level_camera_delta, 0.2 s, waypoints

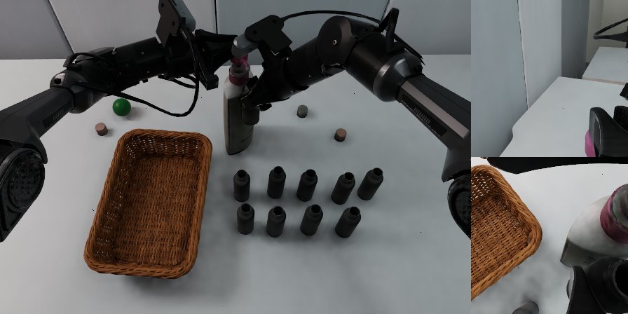R 24 497 455, -52 79 34, 68 14 72, 30. L -5 423 499, 90 11 42, 42 0 -91, 9. Camera 696, -1 84 55, 100 1 0

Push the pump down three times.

R500500500500500501490 L497542500493499505499
